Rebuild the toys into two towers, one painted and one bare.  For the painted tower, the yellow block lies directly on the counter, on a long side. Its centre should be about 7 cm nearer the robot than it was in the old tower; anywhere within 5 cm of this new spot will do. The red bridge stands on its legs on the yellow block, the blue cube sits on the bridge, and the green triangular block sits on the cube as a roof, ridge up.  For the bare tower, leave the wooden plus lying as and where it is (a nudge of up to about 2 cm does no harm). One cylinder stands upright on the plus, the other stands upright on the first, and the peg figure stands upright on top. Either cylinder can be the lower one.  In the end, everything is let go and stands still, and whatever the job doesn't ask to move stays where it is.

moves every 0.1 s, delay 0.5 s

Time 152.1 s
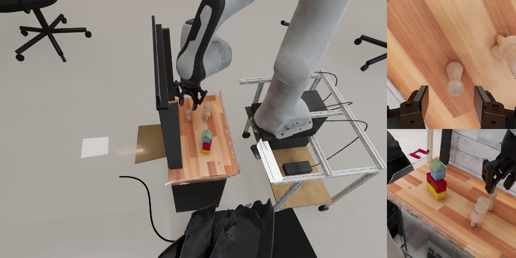C555 R498687409492599485591501459045e558530401

R499514493
R499512494
R498510494
R498510495
R498509495
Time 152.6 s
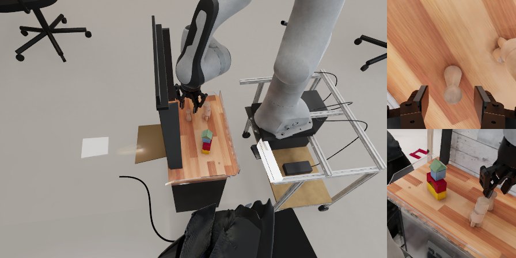C555 R498691408493599485591501459045e554532403

R498509495
R498509495
R498507497
R498505498
R499502500
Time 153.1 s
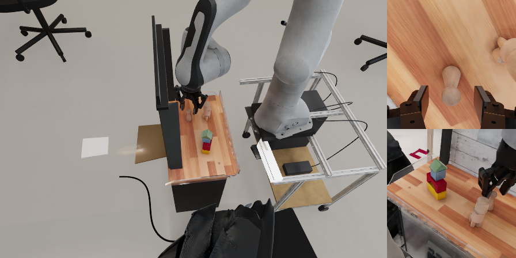C555 R499692408493599485591501460045e552533405

hold
R500498501
R500497500
R501497500
R501497500
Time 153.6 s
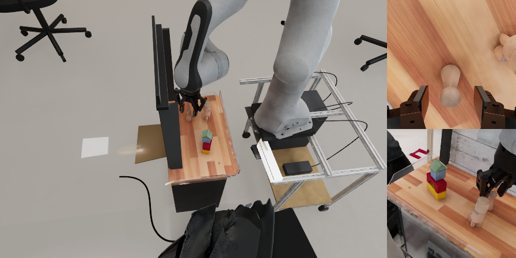C555 R498694407494598484591499459045e549534406

R501497500
R501497500
R501497500
R501497500
R501497501500500500460
R501497501500500500460
R501497501500500500460
R501498500500500500470
R502498500500500500482
R503499499500500499482
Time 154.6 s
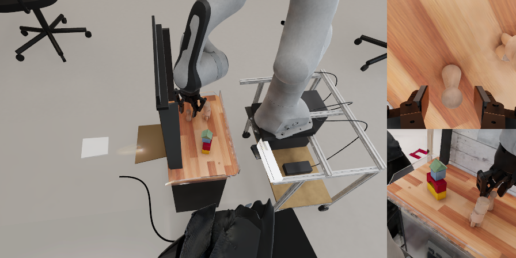C555 R498694407494598484591499459045e549534407

R503500499500500499482
R503500499
R502500499
hold
hold
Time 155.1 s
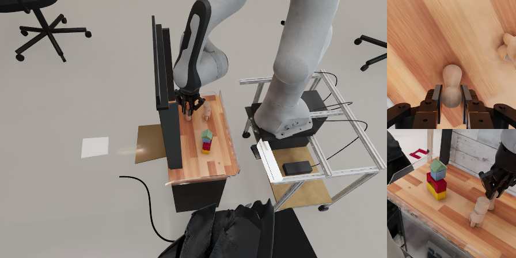C555 R497694407493598484591500459018e550534406

R502488501
R503475502
R504465503500492500490
R505459504501484501490
R505460504502479501490
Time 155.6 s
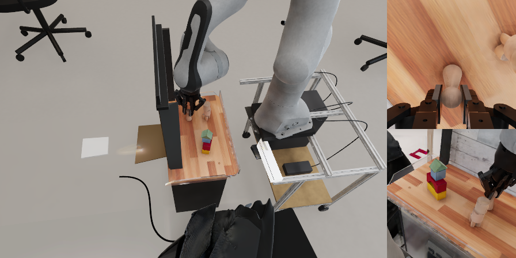C555 R498693407494598484591499459018e553533404

R505463505502476501490
R505467505502474501490
R504470505501473501490
R506471505501473501490
R507472505501473501490
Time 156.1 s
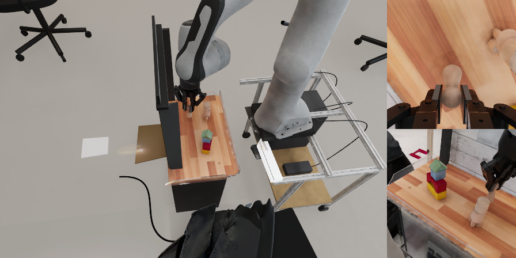C555 R499682406497598482596498472018e564529397

R511474506501473501490
R514476506501473502490
R520482507501473502490
R525489507501472502490
R528498508501472501490
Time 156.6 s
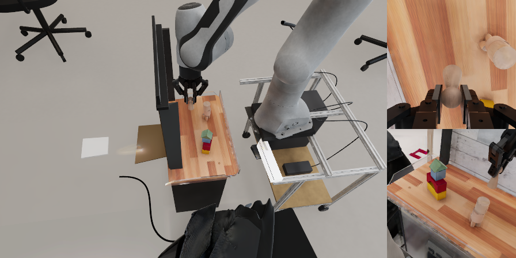C555 R501671405503598482600498505018e579527388

R528504509501474501490
R520505508501480501490
R516507508501482501490
R512507507501484501490
R510506507501485501490
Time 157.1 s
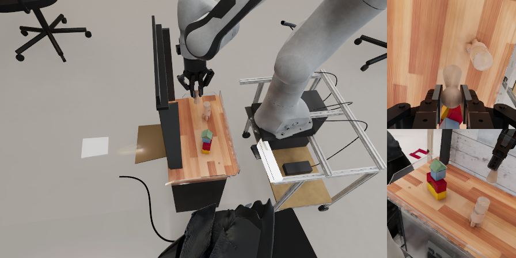C555 R508665406507598483594499534018e588528383

R508506508501486502490
R505504508501489502490
R501506507501492502490
R498507507502495502490
R497510506502496502490
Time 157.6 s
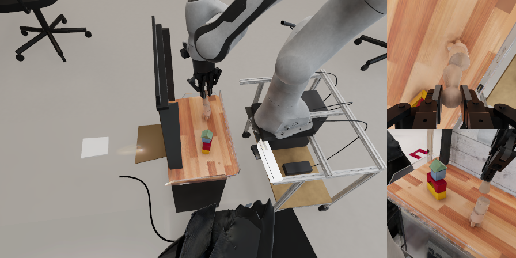C555 R516668407511598485585499553018e592529382

R497510505501496502490
R496509505501496502490
R495508504501497501490
R495507504500497501490
R494507503
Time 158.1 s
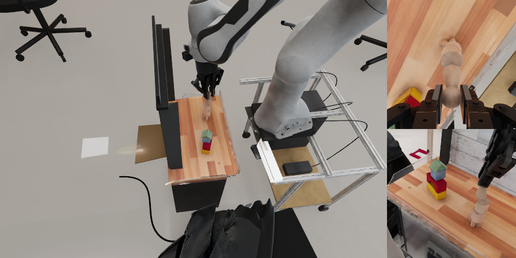C555 R518669408512598485581499558018e593529382

R494506503
R495507502
R497506501
R498505501
R498502500
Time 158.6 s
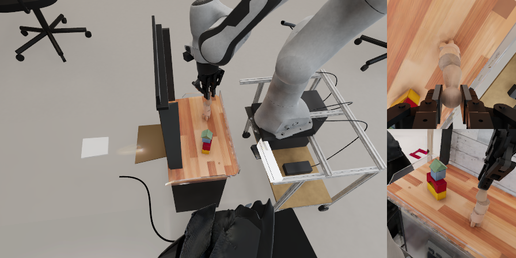C555 R518670409510599487581499559018e592529383

R497499501
R496497501
R497497502
R499498501
hold
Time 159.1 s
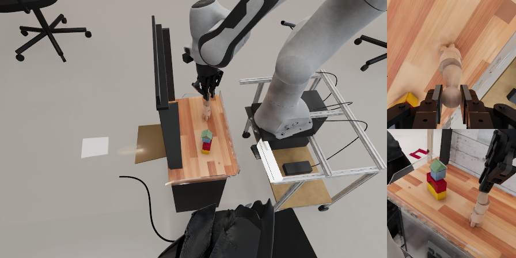C555 R518672409511599487579499561018e590528384

R502499500
R502499500
R502499500
hold
hold
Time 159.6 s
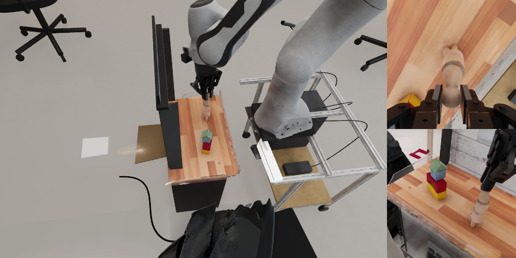C555 R517672409511599486579500561018e589528384

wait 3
R500501500
R500504499
R500505498
R500506498
R500506498501500500539
R500506498501500500539
R500506498501500500539
R499506498501500500531
R499505498501500500518
R499505498501500500505
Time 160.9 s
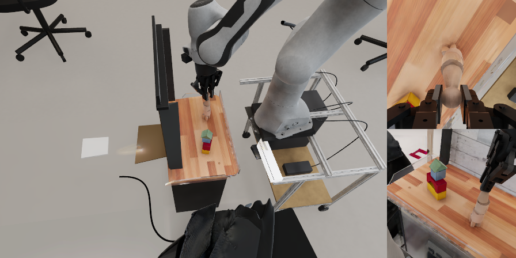C555 R517672409511598486580500561018e589528384

R500504499
R500502499
hold
hold
hold
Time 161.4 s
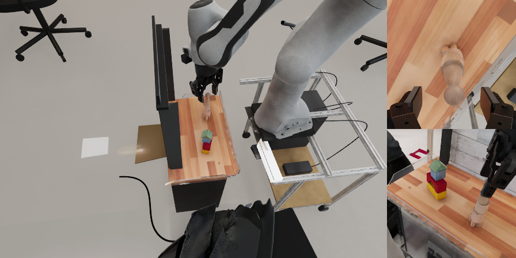C555 R517673409511598487579499561057e588528385

hold
hold
R498487503
R497474506
R495457508500500501513
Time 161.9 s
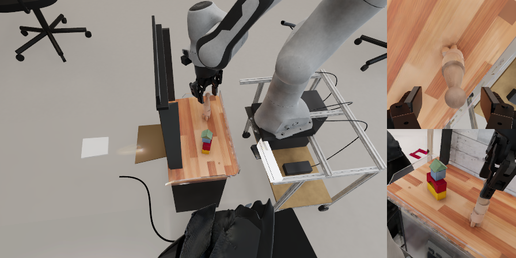C555 R517673409512598487579499561057e587528385

R495442510500500501513
R498450510501500502513
R501464508
R505480505
R507490504
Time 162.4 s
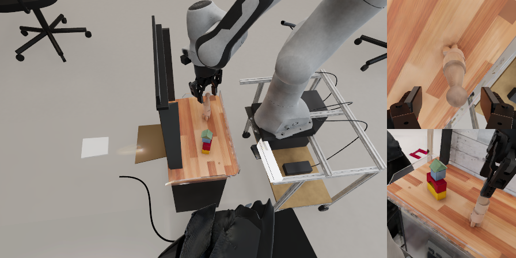C555 R516669409512598486579499561063e590528383

R508494503
R508494503
R507494503
R505495502
R503496501
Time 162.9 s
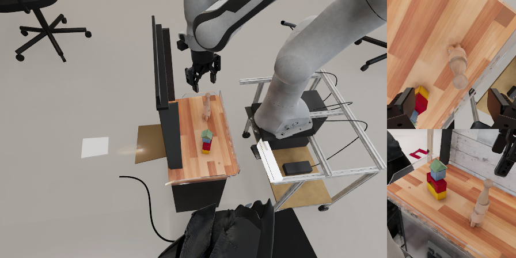C555 R514660410510599486580500561070e598530378

R502498500
hold
hold
hold
R499501499
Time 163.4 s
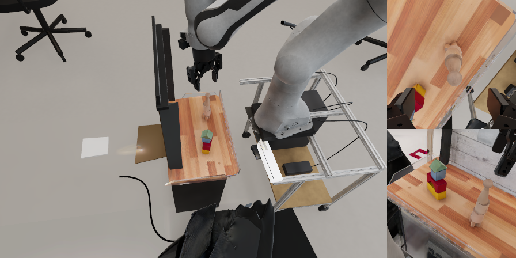C555 R515658411511599487580500560070e600531377

R499501499
R499501499
R499501499
R499501499
R499501499
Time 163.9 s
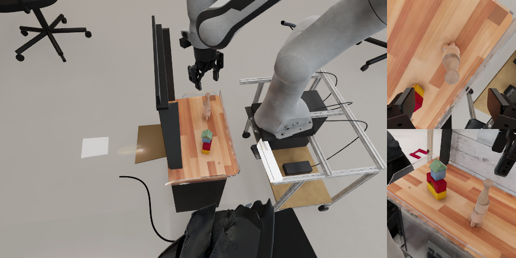C555 R516658411510599487580500560070e601532377

R499501499
R499501499
hold
hold
hold
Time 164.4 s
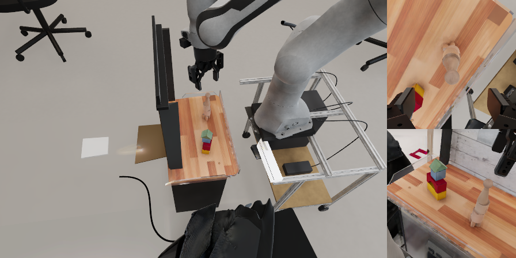C555 R516658411510599487580500560070e601532377

hold
hold
hold
hold
hold
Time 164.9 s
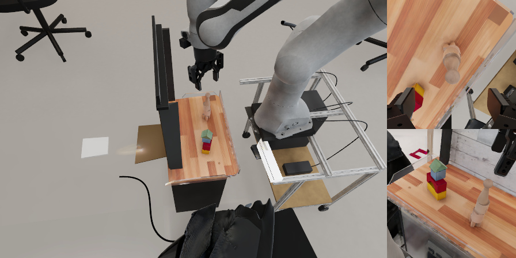C555 R516658411510599487580500561070e601532377

done
